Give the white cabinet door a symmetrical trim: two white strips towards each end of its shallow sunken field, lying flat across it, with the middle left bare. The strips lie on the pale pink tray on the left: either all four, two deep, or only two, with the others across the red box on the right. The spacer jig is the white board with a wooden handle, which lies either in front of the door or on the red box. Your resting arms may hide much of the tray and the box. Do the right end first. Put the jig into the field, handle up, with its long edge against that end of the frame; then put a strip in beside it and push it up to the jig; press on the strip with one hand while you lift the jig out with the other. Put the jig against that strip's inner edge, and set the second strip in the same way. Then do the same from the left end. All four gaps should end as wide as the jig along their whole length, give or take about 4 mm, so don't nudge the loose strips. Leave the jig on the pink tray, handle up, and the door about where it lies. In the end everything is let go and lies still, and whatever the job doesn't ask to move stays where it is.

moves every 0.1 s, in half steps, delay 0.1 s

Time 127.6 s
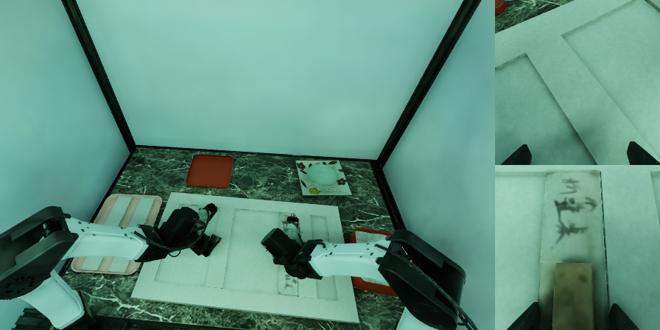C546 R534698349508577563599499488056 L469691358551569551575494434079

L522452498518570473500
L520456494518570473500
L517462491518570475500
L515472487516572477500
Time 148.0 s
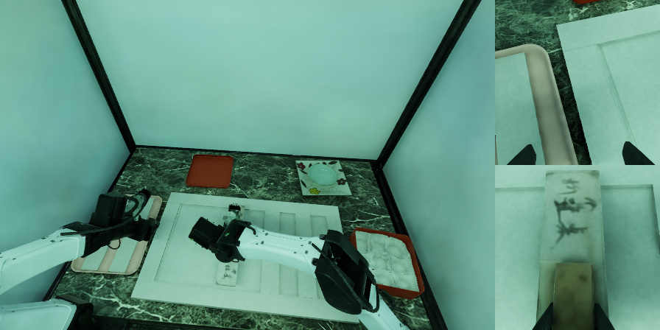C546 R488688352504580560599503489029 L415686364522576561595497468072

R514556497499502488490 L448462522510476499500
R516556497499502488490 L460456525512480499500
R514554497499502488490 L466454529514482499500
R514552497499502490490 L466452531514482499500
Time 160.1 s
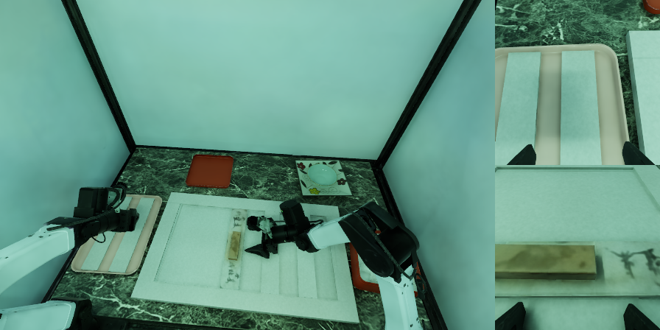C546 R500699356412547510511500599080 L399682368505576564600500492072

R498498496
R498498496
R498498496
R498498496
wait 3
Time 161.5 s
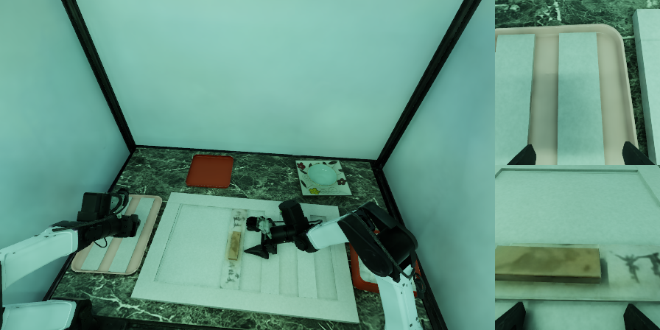C546 R499699355412546508509500600080 L398689365505579561600500492072

R488522501 L508514519510500499500
R488522501 L508512521510500499500
R478522504500506494500 L506510520510498499500
R466522507500506494500 L504508520510498499500
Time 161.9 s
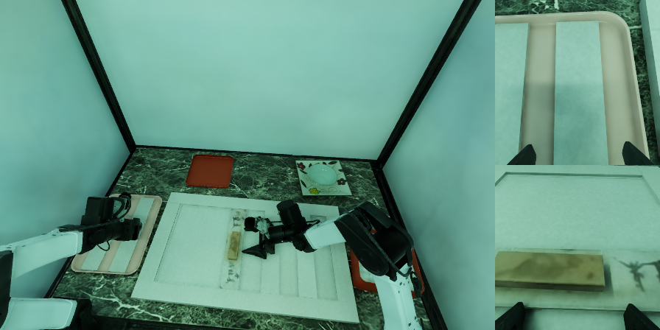C546 R496699355411544506507500600080 L398694365505580560600500492072

R453520510500508494500 L505506518512498499500
R447520512498508494500 L506504520512500499500
R447522516497510492500 L505506518510500499500
R447522518497512492500 L506506520510500499500
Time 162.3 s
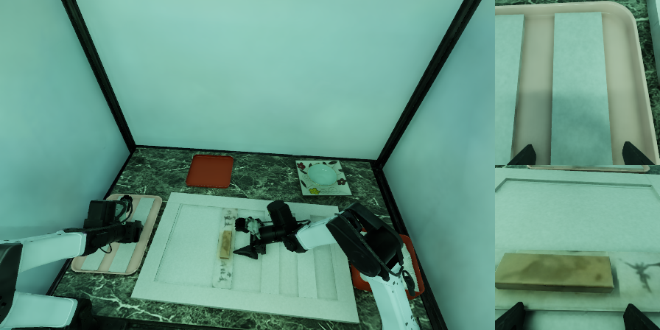C546 R488699355410544505505499600080 L398698365504579561600500492072

R447522520497512492500 L505502518510500499500
R449522518495512490500 L505498516510500499500
R447522520495512490500 L505492516510500499500
R449522518495512490500 L505488518510500499500
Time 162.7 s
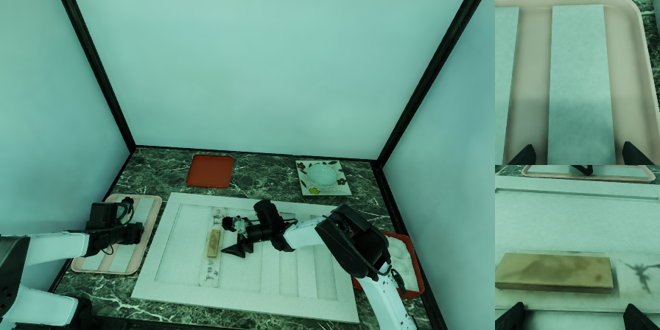C546 R478699356410543505504498600080 L398700366504579561600500492072

R449522518495512490500 L505490514508500499500
R449522518495512492500 L505492514506500500500
R449522518495512492500 L505494512506500500500
R449522518495512492500 L505496510
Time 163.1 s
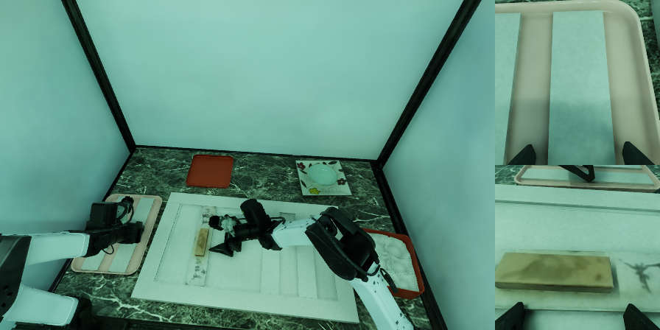C546 R468699357410543505504498600080 L398700367504578562600500492072

R449522518495512490500 L505496508
R447522518495512490500 L504498506
R449522518495512490500 L504500504
R455522517495512492500 L504502502
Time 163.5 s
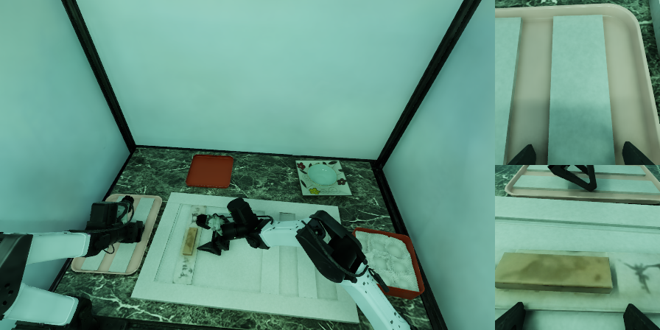C546 R458699358410544505505498600080 L398700367504577563600501492072

R469522516495512492500 L504500502
R477524516495512492500 L504500502
R481522515495512492500 L504498504
R483522517495510492500 L504500504
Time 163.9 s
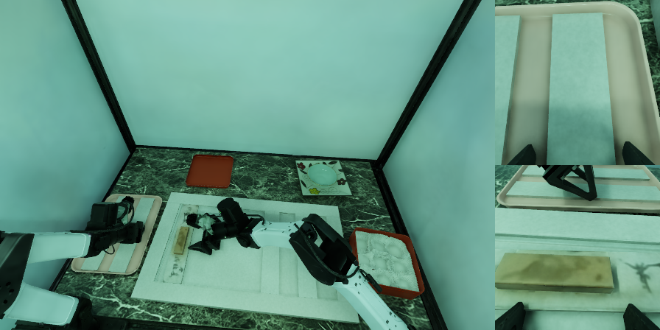C546 R451699358410544505505499600080 L399700367505577563600501492072

R489522515497510492500
R495522514497510492500
R497522512497510492500 L500502500
R495522514497510492500
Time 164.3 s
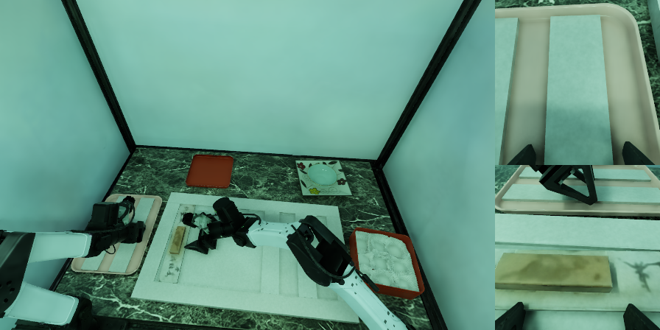C546 R448699359410544505506500600080 L399700368505577564600501492072

R495522512500510494500 L500504500
R497520512500510494500 L500504500
R499518512500510494500
R499516512500508494500 L500504500
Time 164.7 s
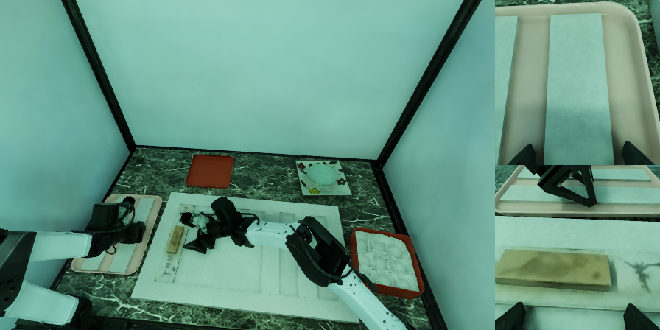C546 R447699359411545506506500600080 L399701368504577564600501492072

R497514512500508494500
R497514512500508496500
R497514510500508496500
R499514510502508496500
